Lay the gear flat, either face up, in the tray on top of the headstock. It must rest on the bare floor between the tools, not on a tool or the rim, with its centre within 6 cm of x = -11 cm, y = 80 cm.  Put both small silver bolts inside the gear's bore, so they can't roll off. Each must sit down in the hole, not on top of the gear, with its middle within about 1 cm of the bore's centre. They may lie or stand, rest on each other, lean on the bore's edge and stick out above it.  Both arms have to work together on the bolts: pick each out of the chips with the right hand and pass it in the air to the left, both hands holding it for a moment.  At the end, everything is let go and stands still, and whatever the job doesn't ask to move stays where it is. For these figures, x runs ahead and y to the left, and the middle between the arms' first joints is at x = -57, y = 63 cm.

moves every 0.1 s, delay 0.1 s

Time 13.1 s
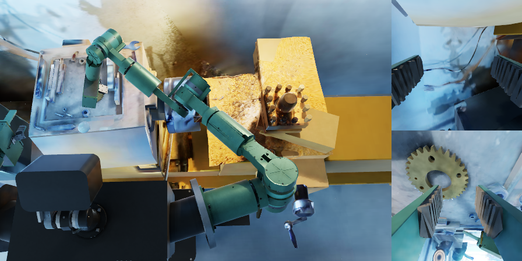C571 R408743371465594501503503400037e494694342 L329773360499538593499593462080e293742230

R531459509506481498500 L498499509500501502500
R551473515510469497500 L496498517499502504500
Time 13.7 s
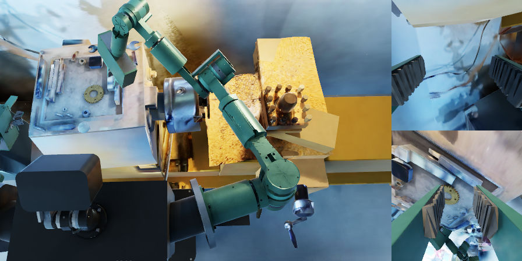C571 R440729381470596499567520429030e515693357 L326770381504542591479589460072e277740259

R563505521510465496495 L508462554500519514493
R563506521510465496500 L513454548501521515494
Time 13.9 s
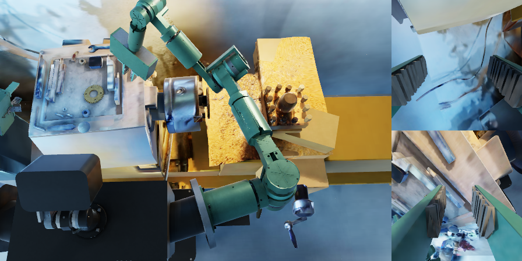C571 R453730386474596499585523452027e526694361 L328763393513544589464586463068e269731275

R564507521511464496495 L517447538503522515493
R563506520510464496500 L521440529506524513495
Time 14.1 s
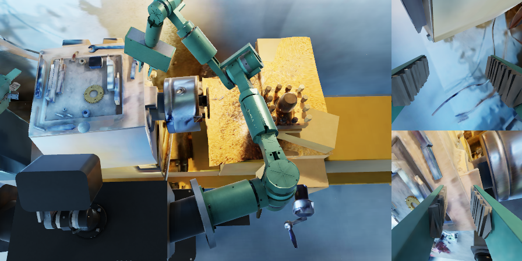C571 R466732391476597500595523481024e536694364 L332752401523545586448581472064e263719287

R563506520508465496500 L535452517503525509494
R563506519506464497500e543502502 L548464508499524506495
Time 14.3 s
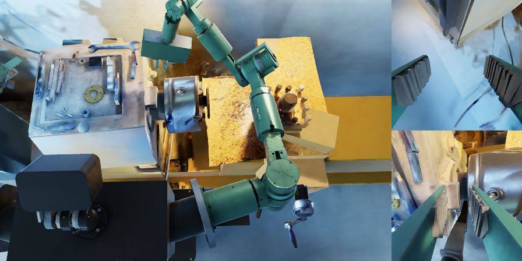C571 R480733395479598500597521510023e546695366 L338742405535546582437576485060e261710295

R563506519505464497500e540500500 L558478498492523504493
R562506520505464496500 L564490490487523502495
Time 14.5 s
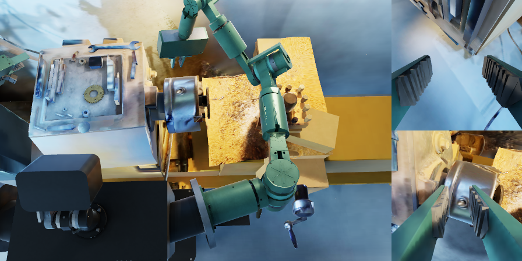C571 R493734400482598499590517539023e556694367 L350738405547552571432572492056e263706304

R562507520506463496500 L555490480484523503492
R563508519506463497500 L544486472482523506494
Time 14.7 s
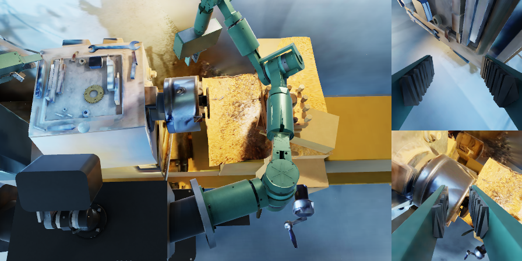C571 R507736404486599498575512565023e564693366 L363738401557561554429570496051e268704315

R561516518505463496500 L526475464480521505491
R558524518505461496500 L512464457479519504492
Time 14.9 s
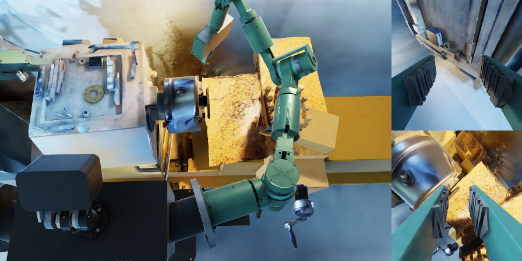C571 R520739409489599499552507585023e572692365 L369734393562571534425566497045e273701324

R549537515505462497500 L529467474485513499492
R542547513504464497500 L552473491491509493495
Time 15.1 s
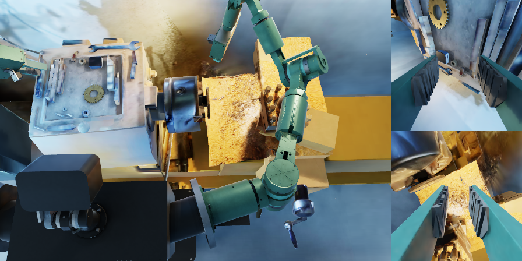C571 R531746413491600500524502597023e579694363 L374726388565574519426567496040e278699331

R530556508503469497500 L561483499494506493494
R519561505502473497500e508531491 L566487504497504493500
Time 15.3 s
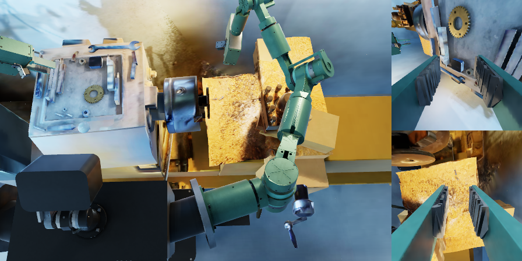C571 R537758415493600500499500600023e582698361 L387722388570571512429570496036e287699339

R511564502501477498500e500533492 L567489502498504493495
R503565500501481499500 L566490500497503494500
